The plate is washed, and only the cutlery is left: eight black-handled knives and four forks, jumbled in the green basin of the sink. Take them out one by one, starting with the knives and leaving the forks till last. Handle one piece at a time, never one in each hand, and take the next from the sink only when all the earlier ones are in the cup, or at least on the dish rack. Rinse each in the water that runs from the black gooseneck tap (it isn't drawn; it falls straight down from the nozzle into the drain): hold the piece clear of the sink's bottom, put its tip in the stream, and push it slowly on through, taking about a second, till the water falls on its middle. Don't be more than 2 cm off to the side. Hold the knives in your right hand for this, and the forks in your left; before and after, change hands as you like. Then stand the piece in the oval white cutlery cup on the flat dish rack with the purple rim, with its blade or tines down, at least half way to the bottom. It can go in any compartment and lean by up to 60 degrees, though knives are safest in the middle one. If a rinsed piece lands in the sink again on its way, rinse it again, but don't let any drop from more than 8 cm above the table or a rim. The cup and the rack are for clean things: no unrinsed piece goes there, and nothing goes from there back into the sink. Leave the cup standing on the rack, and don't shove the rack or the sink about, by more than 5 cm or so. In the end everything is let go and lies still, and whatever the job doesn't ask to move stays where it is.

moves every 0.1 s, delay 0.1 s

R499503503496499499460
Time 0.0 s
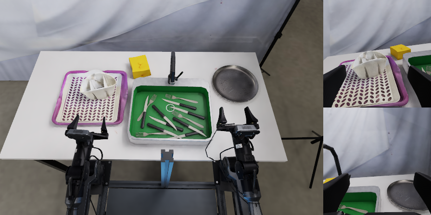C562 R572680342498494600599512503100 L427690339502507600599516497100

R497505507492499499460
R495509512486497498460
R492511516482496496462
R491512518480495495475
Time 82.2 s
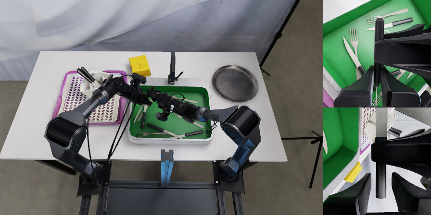C562 R487700375424523561457412479032 L483708365546586521575475439009

R528492479
R529501486492504497500 L496492499
R527513494486507494500 L492485497
R524523502481510492500 L485477503503496499492
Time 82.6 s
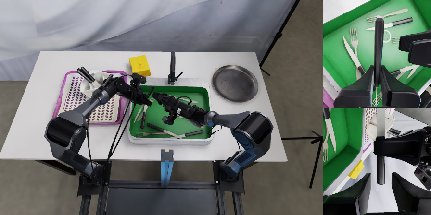C562 R494698371425525561456412483032 L482707365546586521575475439009

R522528506478512491500 L478472511506493498492
R520527508478512491500 L472475522510488498492
R518523510479513492500 L470480529512486497492
R518522510480514493500 L470484534514483497492
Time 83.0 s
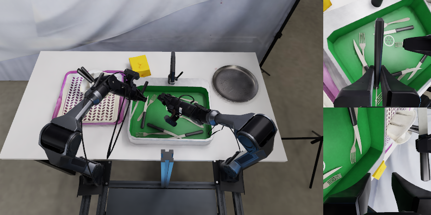C562 R501707372437548561447416512032 L475699370546582533580477445009

R518523509480514493500 L469488535514482497492
R519524508480515493500 L469489534514482496492
R519523508479516494500 L469489534514482496492
R519520507480517494500 L468488533514481495492
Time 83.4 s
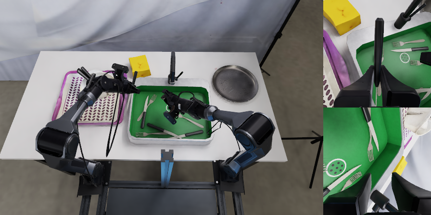C562 R506713374449563559445423533032 L466697380541576551588482456009

R519518506480518496500 L467487533514481495492
R519516505481519497500 L466486531514481495492
R519514504481519498500 L465486530514481496492
R519512503481520499500 L463485528514481497492
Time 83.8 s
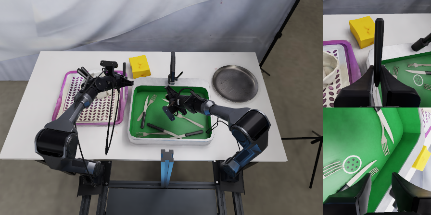C562 R511718376463576554450435557032 L456694391532565569595482473009

R519511503482520499500 L462485526514480497492
R518510502482521500500 L460486524513480497492
R518510502482521500500 L459487523513480496492
R518509501482521500500 L458487521512480497492
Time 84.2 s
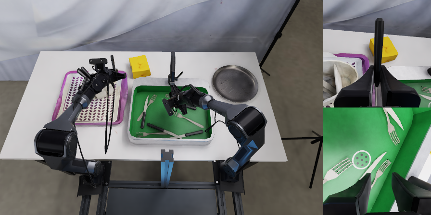C562 R516721377474585546464447577032 L444690400517553583598483490009

R518508500483521499500 L457488520512480497492
R518508499483521499500 L456489517512480499492
R518507498483521499500 L456489515512480499492
R518507498483521499500 L455489513512480501492
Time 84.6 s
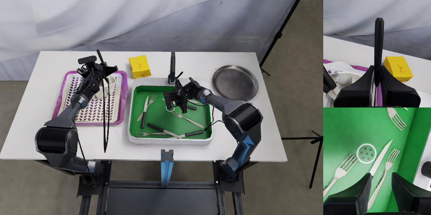C562 R521723378484592536483461591032 L431686406500541591597479509009

R518507497483522499500 L454489511511481502492
R517507497483522499500 L453490509511481504492
R517507496483522498500 L452492507511480505492
R517509496483521498500 L458501505510482506492
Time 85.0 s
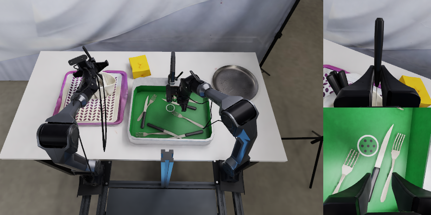C562 R526725378492597524505476597032 L416682410479529593594479527009

R517510496484521497500 L463510503508483506492
R516518496484520496500 L480524499505489504492
R514524496485518495500 L496532497503495503492
R510519495489512496500 L506534496
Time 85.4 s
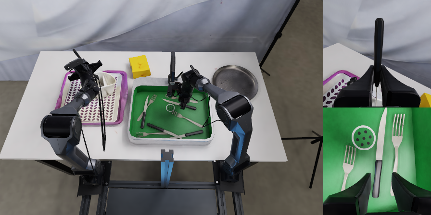C562 R530729378499599511527489596032 L405688411461521590588481543009

R506509495493506498500 L511530497
R503501496496503499500 L511524498
R502499497497501500500 L508512500
R503500496497501500500 L507509500
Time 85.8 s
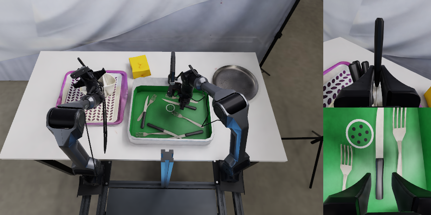C562 R532732378502600506533494594032 L407699409460521589588482544009

R503500495497501500500 L507509500
R502500496 L506511499
R501500498 L506511499
L505509499
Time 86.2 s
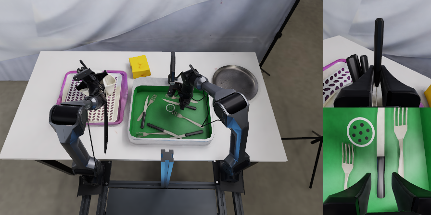C562 R532732377502600504534496594032 L408702409460520589588481544009

L505508500
L505509500
L506509499
L505507500
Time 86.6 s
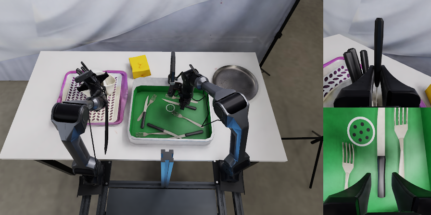C562 R532732377502600503535496594032 L409705409460520589588481544009

L504503500
L503502500
L503501500
L503501500
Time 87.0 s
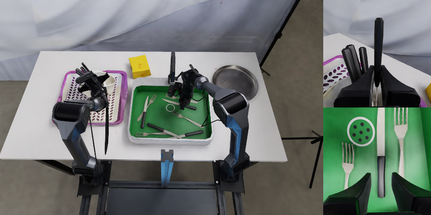C562 R532732377502600503535496594032 L409706409460520589588481544009

L503501500
L503501500
L502500500
hold
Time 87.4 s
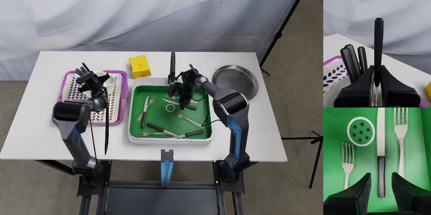C562 R532732377502600503535496594032 L410706409461519590589482543009

hold
hold
R502505500 L500500500500500500534
R503510500 L500500500500500500534
R504517499500499500500 L500500500500500500525
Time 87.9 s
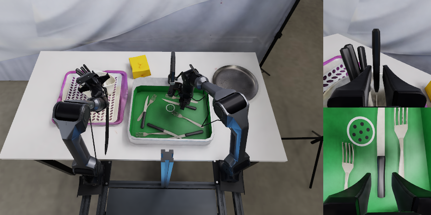C562 R533733377502600503535497594032 L410706409461519590589482543027

R505523499 L501500500500500500505
R504524499 L503497495
R502522500 L505493489
R500514500 L507488482
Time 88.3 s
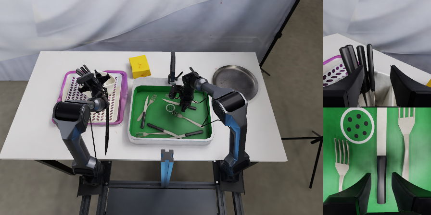C562 R534740377503600502534497594032 L411706407462520590589483541042

R500508500 L506485479
R500504499 L505486480
R500503499 L502490486
R501503499 L501492489
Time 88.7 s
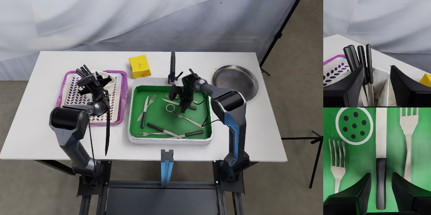C562 R534741377502600502534497594032 L414702402462519590589483541042

R500503499 L501492489
R500502499 L502493490
L502493490
L501494491
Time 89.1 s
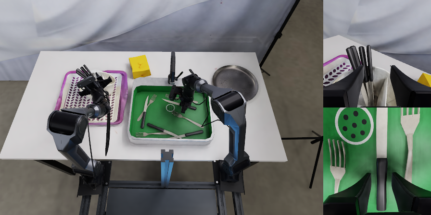C562 R534742377502600502534497594032 L415700399462519590589483541042

L501494491
L501495491
L501496493
L500497495
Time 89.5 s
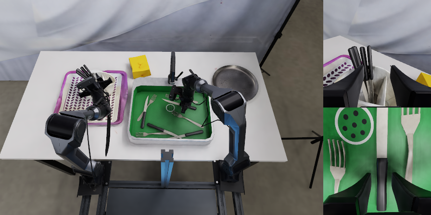C562 R534742377502600503534497594032 L416698397461518590589483542042

L499498497
L498499498
L498500498
L499500499
L499500499
